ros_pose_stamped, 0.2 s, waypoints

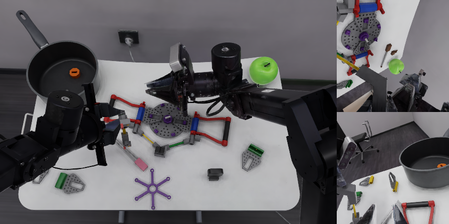R 389 14 174, 0 99 -16, 94 -5 -33, 17. L 315 83 182, 57 -53 -63, 79 14 60, 12. Camera 19 -13 841, 42 -2 -91, 0 -100 2
right_pose: {position: {x: 0.3892, y: 0.0140, z: 0.1743}, orientation: {x: -0.622, y: -0.441, z: -0.374, w: 0.528}}
right_gripper: {position: 0.0165}
left_pose: {position: {x: 0.3154, y: 0.0830, z: 0.1815}, orientation: {x: 0.657, y: 0.619, z: 0.028, w: 0.429}}
left_gripper: {position: 0.0120}

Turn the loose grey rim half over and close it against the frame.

right_pose: {position: {x: 0.3892, y: 0.0139, z: 0.1745}, orientation: {x: -0.623, y: -0.440, z: -0.373, w: 0.527}}
right_gripper: {position: 0.0171}
left_pose: {position: {x: 0.3437, y: 0.0795, z: 0.2298}, orientation: {x: 0.571, y: 0.605, z: -0.057, w: 0.551}}
left_gripper: {position: 0.0000}
